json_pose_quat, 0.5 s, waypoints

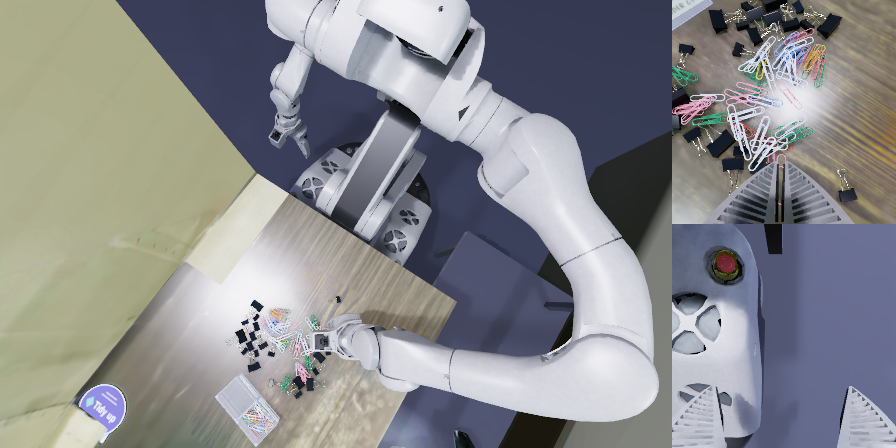R -17 -331 -233, 9 0 -100, 1 -100 0, 119. L 443 149 60, 18 -24 -95, -81 -58 0, 4. Base. Camera 343 104 1047, -15 -10 -98, -55 83 0
{"right": {"position": [-0.017, -0.331, -0.233], "rotation": [0.000, -0.999, -0.003, -0.047], "gripper": 0.119}, "left": {"position": [0.443, 0.149, 0.060], "rotation": [0.069, 0.879, -0.452, 0.137], "gripper": 0.004}, "base": [0.000, 0.000, 0.000]}

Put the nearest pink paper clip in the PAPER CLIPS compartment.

{"right": {"rotation": [0.000, -0.999, -0.003, -0.046]}, "left": {"position": [0.616, 0.134, 0.091], "rotation": [0.014, 0.833, -0.511, 0.211], "gripper": 0.002}, "base": [0.000, 0.000, -0.001]}
